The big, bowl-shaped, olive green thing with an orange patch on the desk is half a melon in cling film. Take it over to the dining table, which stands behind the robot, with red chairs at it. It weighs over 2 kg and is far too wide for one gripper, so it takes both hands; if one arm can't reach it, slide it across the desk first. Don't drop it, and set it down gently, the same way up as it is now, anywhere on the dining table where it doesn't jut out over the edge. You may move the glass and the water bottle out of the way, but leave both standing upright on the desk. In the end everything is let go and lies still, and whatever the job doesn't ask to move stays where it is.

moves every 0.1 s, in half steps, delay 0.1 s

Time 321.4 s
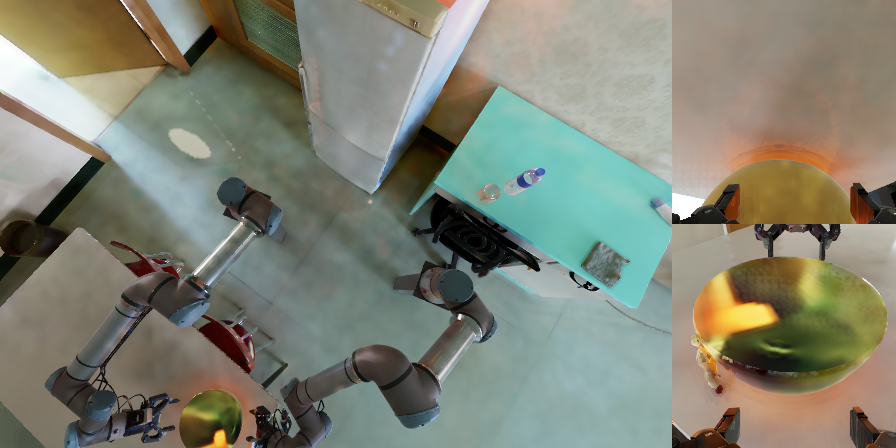C579 R415832122430571507509500600087 L349831132570571494509500600088

hold
hold
hold
hold
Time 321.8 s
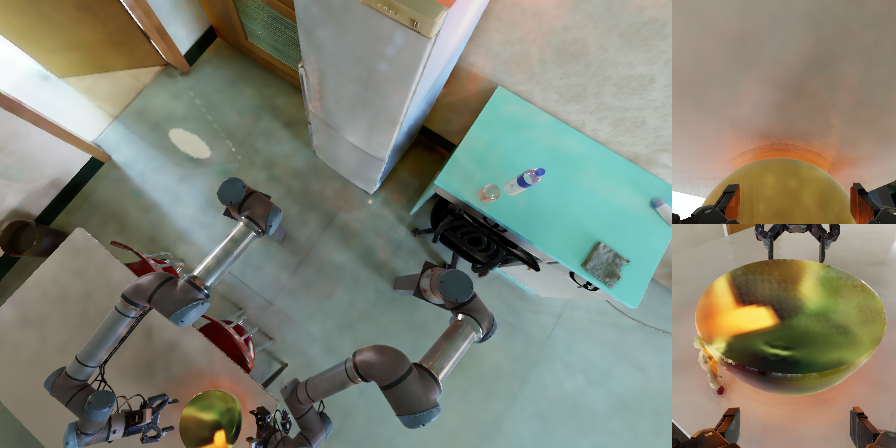C579 R415831122430571506509500600087 L349831132570571494509500600088

L500504500
hold
hold
L501504502
L501506502
L501504502
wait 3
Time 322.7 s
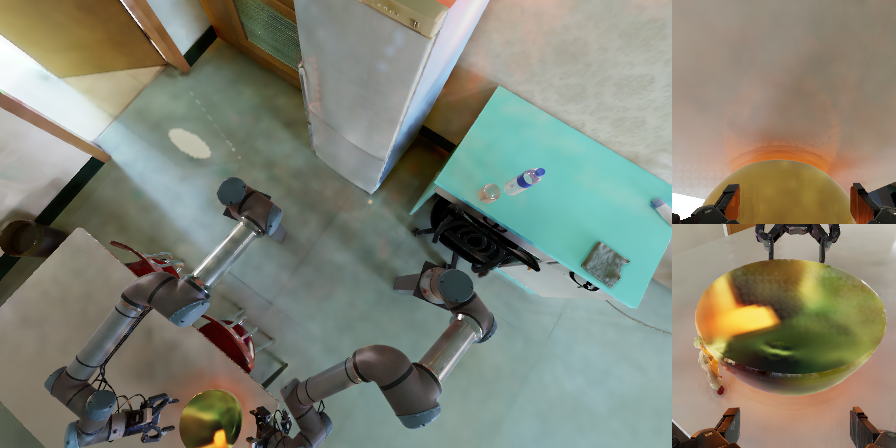C579 R415831122430571506509500600087 L349832132570571494509500600088

hold
L499496498
L499494498
L499494498
L499496498
hold
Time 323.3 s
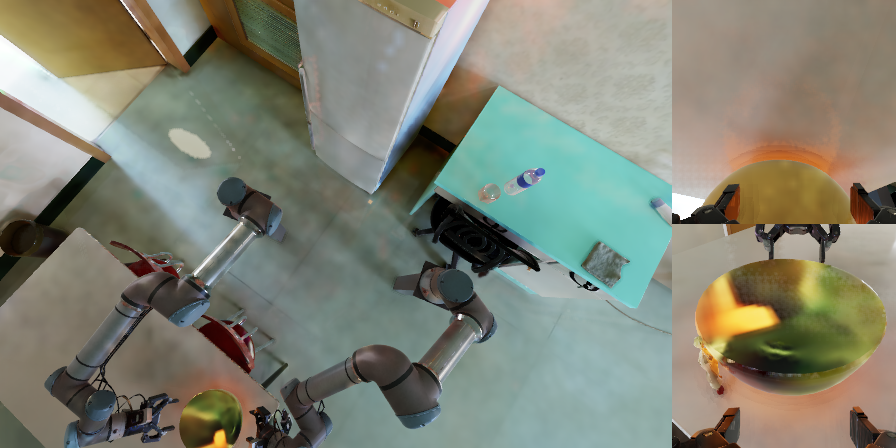C579 R415831122430571506509500600087 L349831132570571494509500600088

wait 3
L501504502
L501504502
L501504502
hold
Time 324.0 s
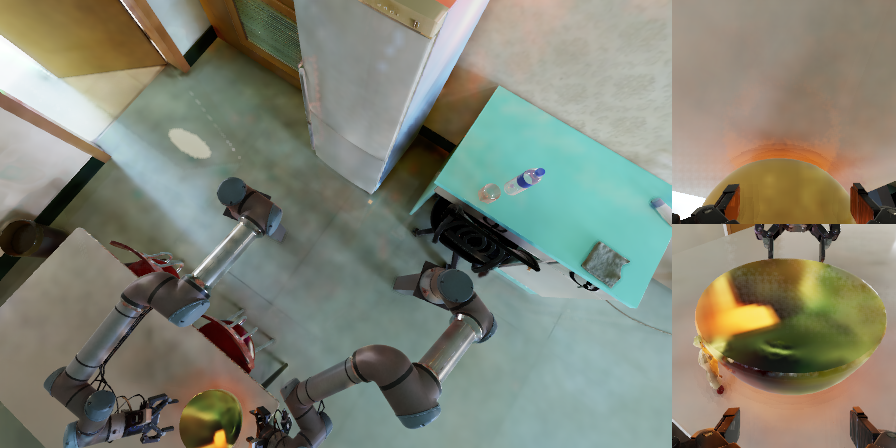C579 R415831122430571506509500600087 L349831132570571494509500600088

hold
hold
hold
hold
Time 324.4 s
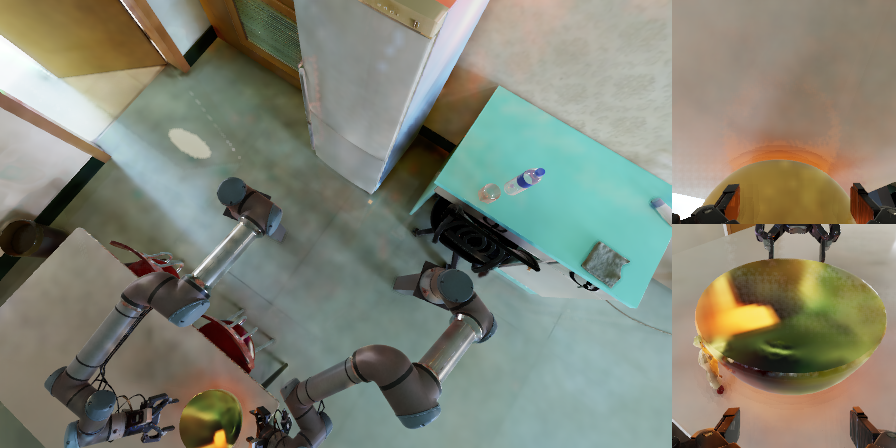C579 R415831122430571506509500600087 L349832132570571494509500600088

done
